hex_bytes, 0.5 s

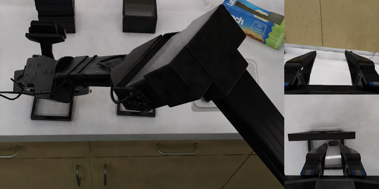R -126 673 445, 5 89 46, 100 -5 -1, 28. L -367 213 219, -27 -10 96, 96 2 28, 65. Camera 701, 7 83 55, 100 -9 0

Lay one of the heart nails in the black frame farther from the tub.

80C8F26D27B17A678697D800800800800800800000
